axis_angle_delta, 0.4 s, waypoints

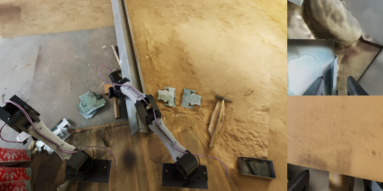R 477 187 21, 21 39 -90, 27 -91 -33, 54. L 166 594 8, -19 17 -97, 70 72 -1, 22. Camera -134 -44 1023, 53 3 -85, 5 -100 0

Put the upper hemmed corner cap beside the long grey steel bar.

right position: -0.7 -0.5 1.3; rotation: -0.65 0.69 0.33 1.3; gripper: 5.5
left position: -0.2 -0.1 -0.1; rotation: -0.19 0.74 -0.64 0.7; gripper: 1.8
